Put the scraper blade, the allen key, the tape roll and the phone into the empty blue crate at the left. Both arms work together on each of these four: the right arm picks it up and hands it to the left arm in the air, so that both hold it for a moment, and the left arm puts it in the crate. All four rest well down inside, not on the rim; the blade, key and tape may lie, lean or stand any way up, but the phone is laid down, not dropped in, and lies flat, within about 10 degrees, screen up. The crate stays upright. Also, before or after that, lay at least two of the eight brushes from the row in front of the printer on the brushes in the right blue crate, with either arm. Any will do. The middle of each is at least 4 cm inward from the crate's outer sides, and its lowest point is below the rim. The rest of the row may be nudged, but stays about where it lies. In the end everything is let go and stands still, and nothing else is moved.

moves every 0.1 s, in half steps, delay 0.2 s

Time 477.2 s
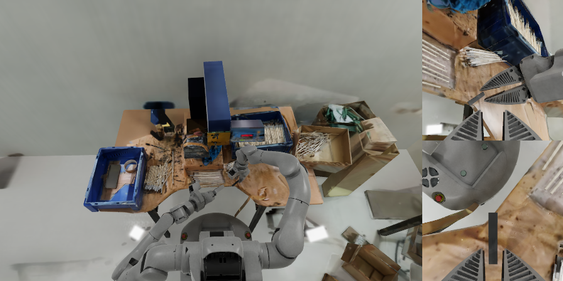C555 R542857418499600500435499576021e591727363 L514827393563550560562421501025e399785282

R503508499
R503506499
R501506498
R501506498
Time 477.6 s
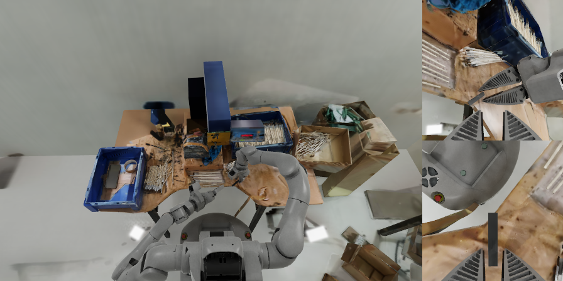C555 R542858418500600500435499576021e591728363 L514827393563550560562421501025e399785282

R503506499
R503504499
hold
hold
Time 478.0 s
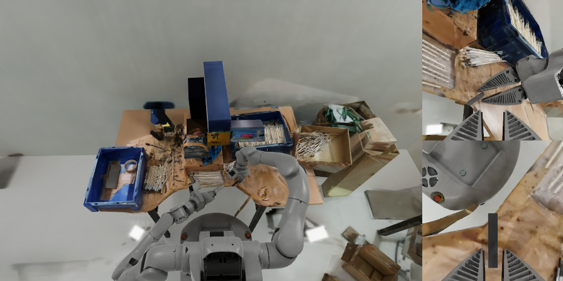C555 R542859418500600500435499576021e590728363 L514827393563550560562421501025e399785282

hold
R503502499
R503504499
R503504499
R503504499
R503504499
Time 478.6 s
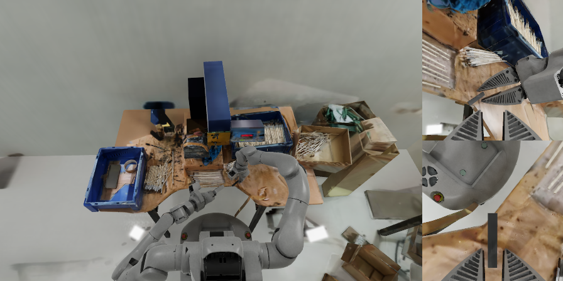C555 R542859418499600500435499576022e590728363 L514827393563550560562421501025e399785282

R503504499
R503504499
R503504499
R503504499
R503504499
R503502499
hold
R503502499498500499495
R503502499498500499495
R501502498501500498495
R501500498501500498495
R500500500500500500495
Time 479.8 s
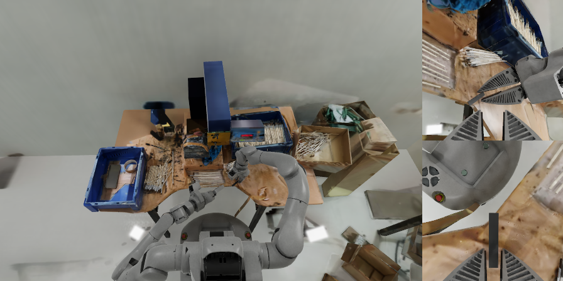C555 R542859418500600500435500576017e590729363 L514827393563550560562421501025e399785282

R503498499500500500495
R503498499500500500495
R503498499500500500495
R504498502500502500495
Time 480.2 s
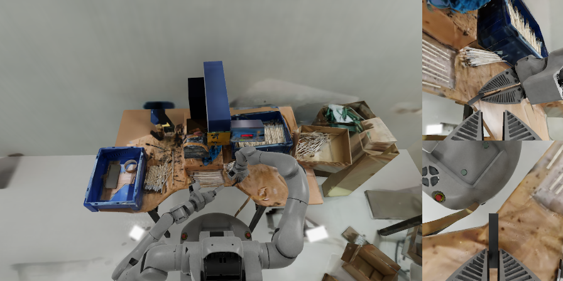C555 R541859417500600500435500576010e590728363 L514827393563550560562421501025e399785282

R504498502500502500495
R504498502500502500495
R504498502500502500508
R504498502
R504498502
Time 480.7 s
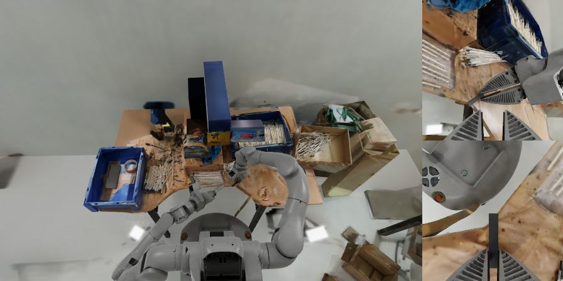C555 R542859417500600500435500576010e590728363 L514827393563550560562421501025e399785282

hold
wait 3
R502488501
R501474503
R498464504501496503500
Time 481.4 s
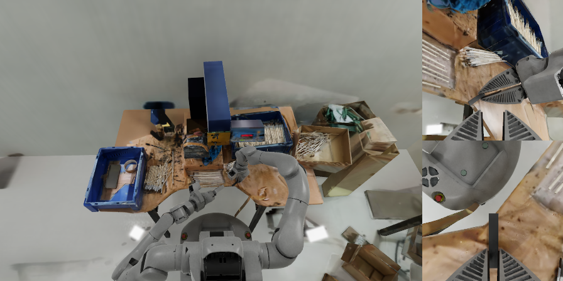C555 R542858418500600500435500576010e591727363 L514827393563550560562421501025e399785282

R494458504503492508500
R492464503504486513500
R493472505505484516500
R495478502503484515500
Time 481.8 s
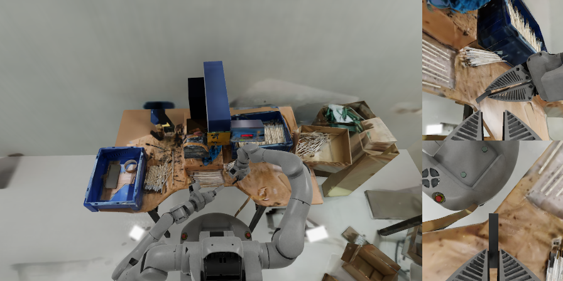C555 R541851418495600501432496573010e594724361 L514827393563550560562421501025e399785282

R493482501503484515500
R492484498505486516500
R493484496505486516500
R494484499505484516500 L504500502
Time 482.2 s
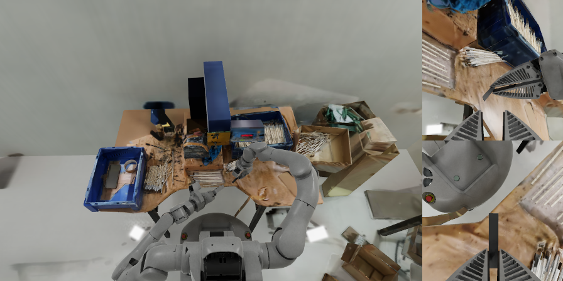C555 R540848419486599503426487566010e600722358 L514827393563550560562421501025e399785282

R494486499505484516500e527516482 L508500506
R496488500503486515500e524518483 L512502511
R490488497503486517500 L512502515
R490490497504484518500 L512504520
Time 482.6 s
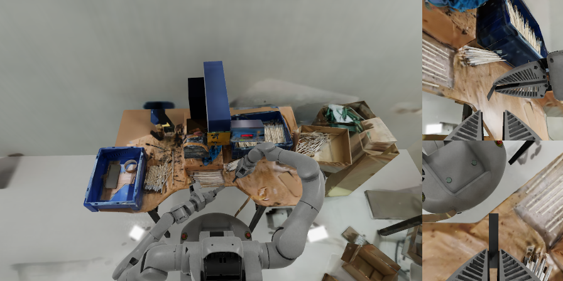C555 R539844419473596505422475557010e606723354 L515827393563550559561421501025e400786283

R490488497505484516500 L516504522
R490488497503484515500 L519504523
R487488498503484517500 L520502526
R490490497504486518500 L521502529
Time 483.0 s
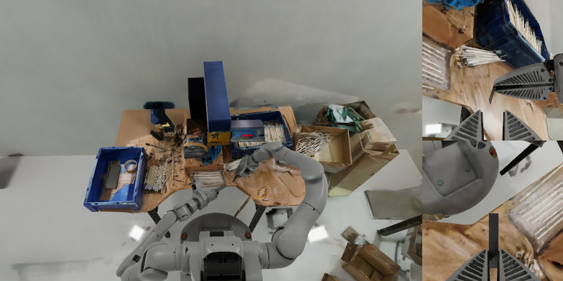C555 R537842419462593505419465548010e609726352 L519828396563550559561421501025e403789286

R492492494503486515500 L522502527
R494494495502490510500 L513500518
R493494496502490510500 L510500516
R491494495503488511500 L512504515
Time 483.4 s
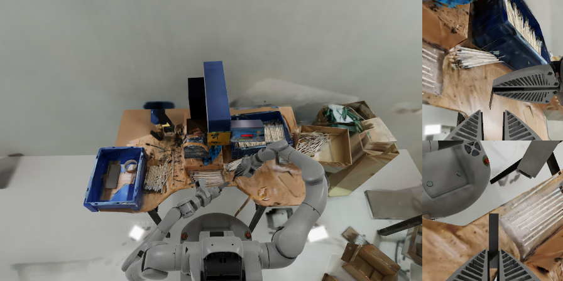C555 R536840419453588503420456540010e609729352 L522829401563549560561421501025e406791291

R492496494502490510500 L512504513
R492496494502492510500 L510502512
R492494494502490510500 L508502511
R492494494502490510500 L508502511
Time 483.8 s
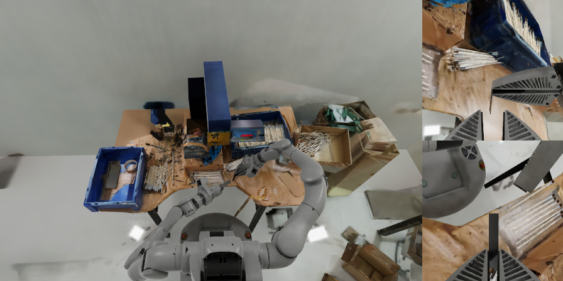C555 R536838420448585503420450534010e609732352 L524829402563550560561421501025e408792293

R494498495501492507500 L504502509
R492496494501490507500 L505502507
R489492495503488511500 L507502508
R490496493502490510500 L507502508
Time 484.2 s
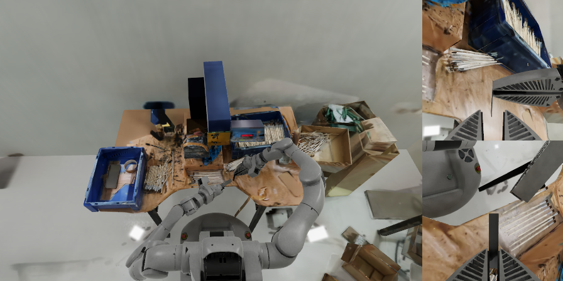C555 R535837420442582501422445528010e607735353 L525829404563549560561421501025e409793294

R494502490499494506500 L504502506
R495502493
R495502493
R494500495
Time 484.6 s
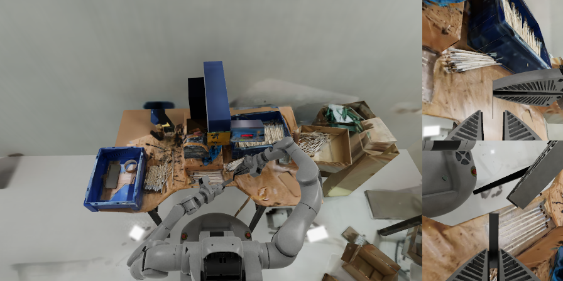C555 R534836420439579499423441525010e606738354 L526830405563549560561421501025e410793295

R494500495
R496500495
R496500495
R496500495
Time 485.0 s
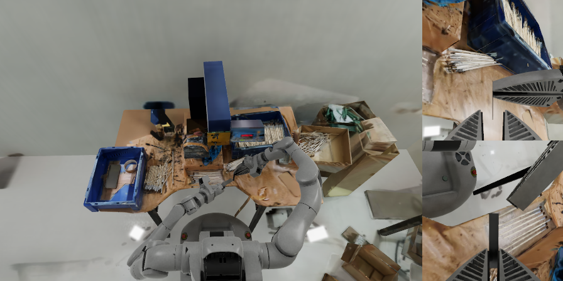C555 R534836419439579499423441525010e605738354 L526830405563550560561421501025e410793295

R496500495
R496500495
R496500495
hold
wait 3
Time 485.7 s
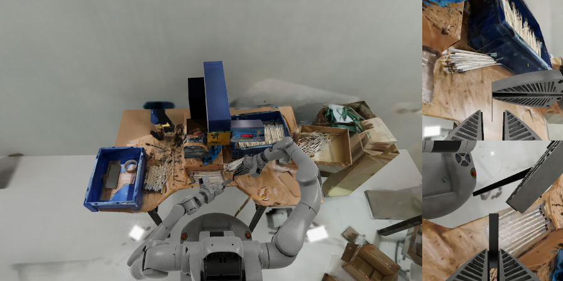C555 R534836419438579499423440524010e605738354 L526830405563550560562421501025e411794296

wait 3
L511510510
L519516519
L522514523
L512504515
L509502514
L510504512
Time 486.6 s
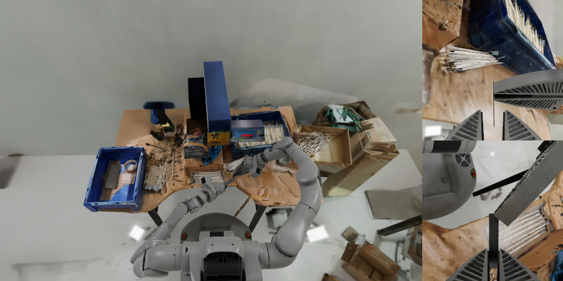C555 R534836418438579499423440524010e605738354 L530833408563550559562421501025e413795299

L512506513
L510504512
L507502513
L505502512
